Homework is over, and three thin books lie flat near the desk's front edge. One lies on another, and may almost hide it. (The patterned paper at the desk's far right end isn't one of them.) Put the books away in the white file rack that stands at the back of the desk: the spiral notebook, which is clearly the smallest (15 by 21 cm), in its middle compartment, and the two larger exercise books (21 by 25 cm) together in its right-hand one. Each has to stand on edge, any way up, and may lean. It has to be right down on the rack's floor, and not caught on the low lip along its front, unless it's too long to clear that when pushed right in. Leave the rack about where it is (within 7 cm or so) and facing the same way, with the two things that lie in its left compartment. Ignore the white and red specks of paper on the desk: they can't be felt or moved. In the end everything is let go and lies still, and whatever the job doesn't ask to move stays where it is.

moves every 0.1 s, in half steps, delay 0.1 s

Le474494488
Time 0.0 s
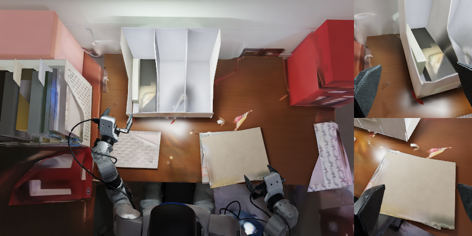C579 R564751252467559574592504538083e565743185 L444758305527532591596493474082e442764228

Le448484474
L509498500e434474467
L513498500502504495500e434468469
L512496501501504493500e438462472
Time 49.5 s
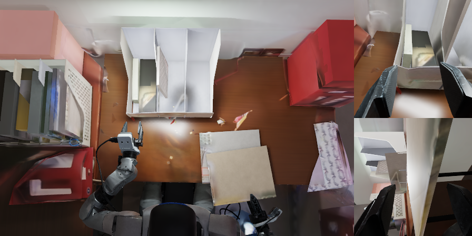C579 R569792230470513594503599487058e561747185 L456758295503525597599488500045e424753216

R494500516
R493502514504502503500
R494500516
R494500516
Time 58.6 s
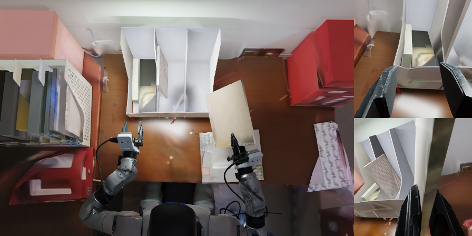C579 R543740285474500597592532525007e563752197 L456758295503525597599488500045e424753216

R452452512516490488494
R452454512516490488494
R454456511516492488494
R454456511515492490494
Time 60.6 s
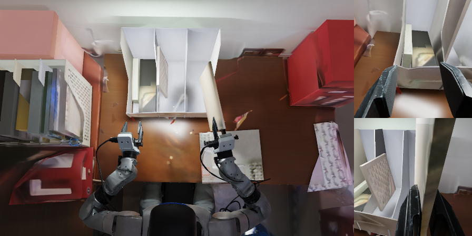C579 R527732296478502597597500522007e566749222 L456758295503525597599488500045e424753216

R471462500512490503494
R474462501512490503494
R474462501512490501494
R474464501512490501494
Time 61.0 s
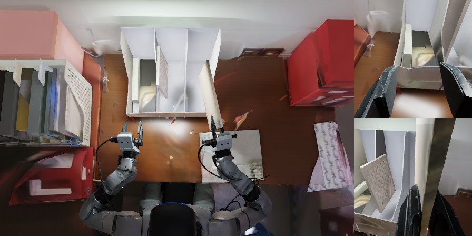C579 R525731297477501597597499523007e566748224 L456758295503525597599488500045e424753216

R474462501512490501494
R473464499512490501494
R474464501512492501494
R475466499512490501494
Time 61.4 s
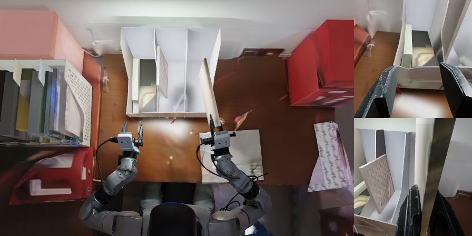C579 R524731298478501597597497522007e566748226 L456758295503525597599488500045e424753216

R479466497511490504494e503488512
R482464495511490504494e504488509
R482462495512490506494
R480462494512488507494
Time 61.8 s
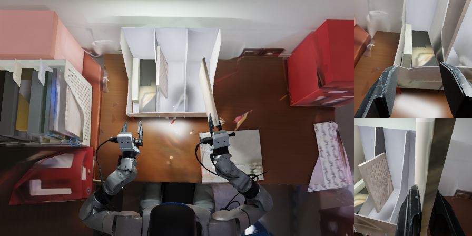C579 R523731298477502597597496523007e566747227 L456758295503525597599488500045e424753216

R480462496514490507494
R487466495512492506494
R494476496508496503494
R496488497
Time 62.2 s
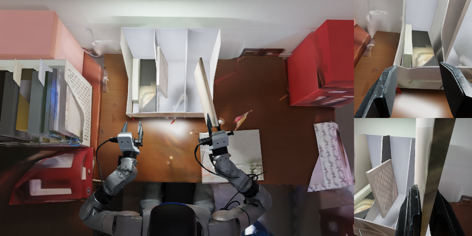C579 R522727298474497597597497526007e566747228 L456758295503525597599488500045e424753216

R497496499
hold
hold
hold
R494500512499504498494
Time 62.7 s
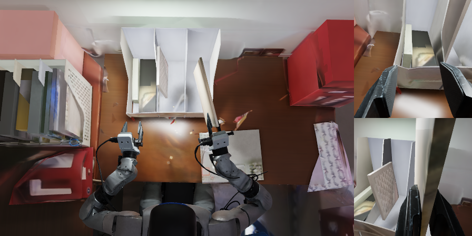C579 R521726298474496596596497526007e565747229 L456758295503525597599488500045e424753216

R491502522496510497494
R488510530494512496494
R489522532488514494494
R490520531488512494494
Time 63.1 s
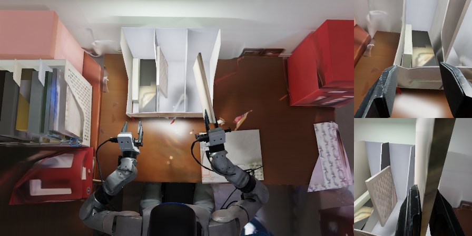C579 R519725302479496598598497521007e562746234 L456758295503525597599488500045e424753216

R490518531488512494494
R490518531488512494494
R487518533490514494494
R487516533490514494494
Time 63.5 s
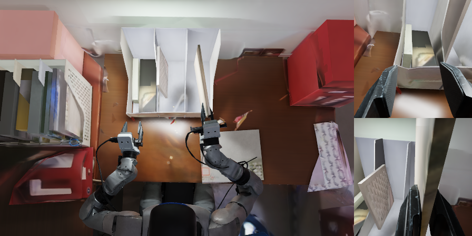C579 R517725307485500599599497515007e557745241 L456758295503525597599488500045e424753216

R489516532492514493494
R493512532492514493494
R495510527495512494494
R493510528495510494494
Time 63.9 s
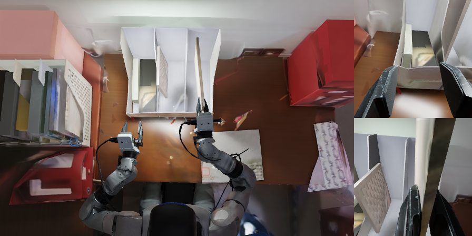C579 R514726312491505600600496509007e552744246 L456758295503525597599488500045e424753216

R494510529494510492494
R491508533494510492494
R491510533494510492494
R491510533494510492494
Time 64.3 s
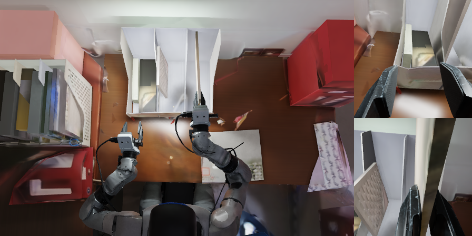C579 R512727317496508600600494504007e548743249 L456758295503525597599488500045e424753216

R496508524497508493494
R497512521499506494494
R498516523499504494494
R493516528497502495494
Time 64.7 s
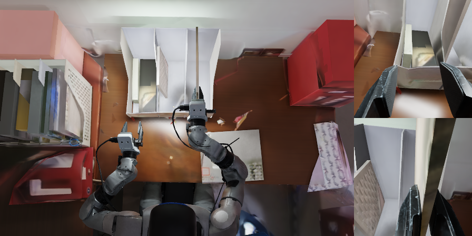C579 R512731322500512599600492501007e545741251 L456758295503525597599488500045e424753216

R493516528497500495494
R494510520
R494516512
R493520503
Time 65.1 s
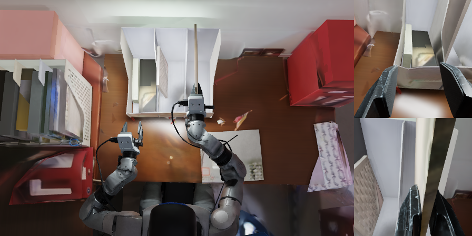C579 R511734325500513599600491501007e544742251 L456758295503525597599488500045e424753216

R492526502500500496494
R494530501
R494530501
R493530499
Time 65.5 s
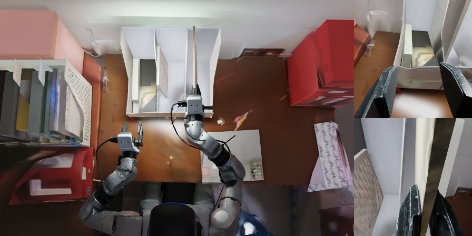C579 R511740325500515599600491501007e543744250 L456758295503525597599488500045e424753216

R493528499
R493528499501500497494
R494528501
R493528499
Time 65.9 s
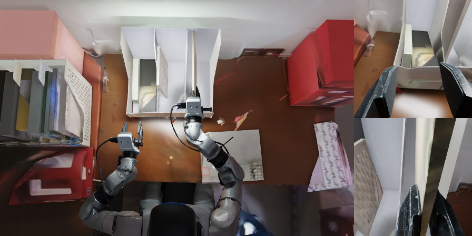C579 R511745325501515599600491501007e543746249 L456758295503525597599488500045e424753216

R493528499
R493524499500500496494
R493522499
R493520499
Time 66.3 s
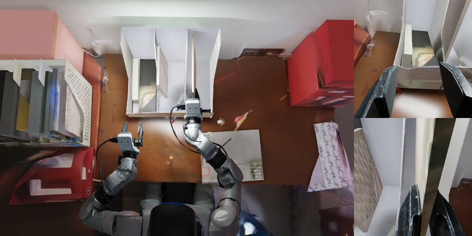C579 R510750325501516599600491500007e543748247 L456758295503525597599488500045e424753216

R493520499
R491516500
R493510499
R493510499
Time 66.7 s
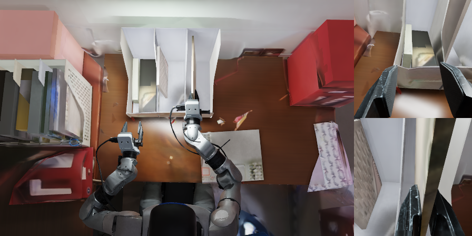C579 R510754325502516599600491500007e542750246 L456758295503525597599488500045e424753216

R493510499
R493510499
R493510499
R493510499
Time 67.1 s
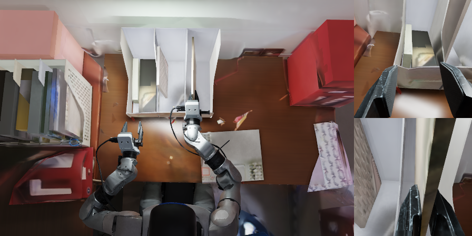C579 R511756325502516599600491500007e542750246 L456758295503525597599488500045e424753216

R493508499
R490508498
R490508498e490510494
R490510498
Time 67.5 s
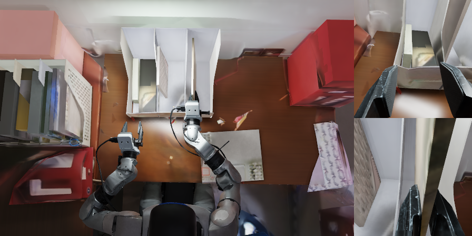C579 R510758325502516599600490500007e541751245 L456758295503525597599488500045e424753216

R496506500
R496510500
R495512498
R495514498
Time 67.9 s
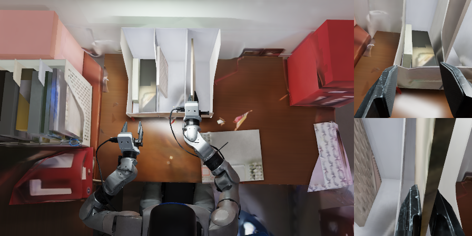C579 R510758325502514599600491500007e540752244 L456758295503525597599488500045e424753216

R494514496
R494512496
R494512496
R494512496496498495494
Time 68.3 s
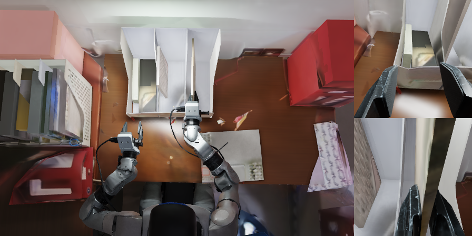C579 R510758325502514599600491499007e540752244 L456758295503525597599488500045e424753216

R493512494496498495494
R493512494496498495494
R491512495
R494512496
R496510497
R496510497
R499510498
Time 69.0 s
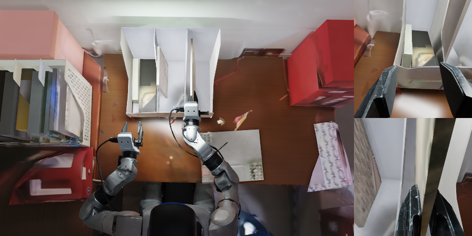C579 R510758325502514599599490500007e540752244 L456758295503525597599488500045e424753216

R499508498
R499508498
R499508498
R499506498
R502506499
R502506499
R502504499
R502504499
R502506499
R500504500
R502504499
R502504499
R500504500
R501502497500500500540
R502500495500500500540
R501478488506500504540
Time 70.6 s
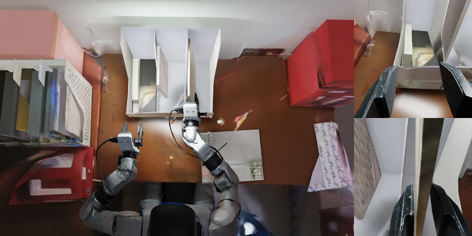C579 R510764323501521598599487501036e540753243 L456758295503525597599488500045e424753216

R497456484512500506521
R495454476512500506508
R495458485512498506500
R496460486512498506500
